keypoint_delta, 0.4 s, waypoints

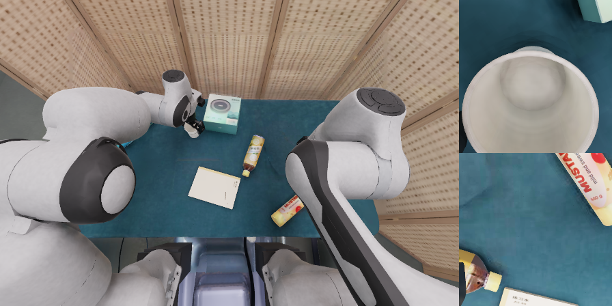R 228 556 164, -2 100 -5, 1 -5 -100, 85. L -169 782 435, 0 100 -2, 88 -1 -48, 85. Camera 855, 1 93 37, 100 -2 0

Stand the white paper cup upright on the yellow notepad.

L501520512483502513516500494
